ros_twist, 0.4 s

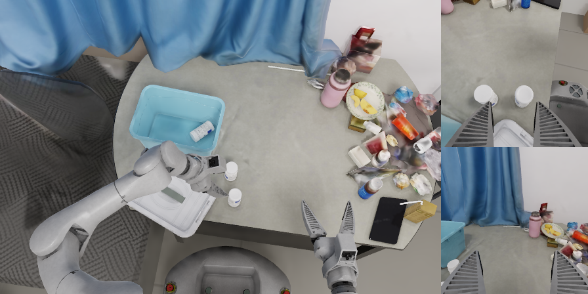R 348 -246 295, 94 3 -34, 3 -100 -1, 119. L 441 49 152, 10 -48 -87, -98 -19 -1, 73. Camera 38 56 1375, 40 1 -92, 5 -100 2

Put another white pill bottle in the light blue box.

right_twist: {linear: {x: 0.000, y: 0.000, z: 0.000}, angular: {x: 0.00, y: 0.00, z: 0.00}}
right_gripper: {position: 0.119}
left_twist: {linear: {x: -0.032, y: -0.013, z: -0.037}, angular: {x: 0.01, y: 0.01, z: -0.05}}
left_gripper: {position: 0.075}
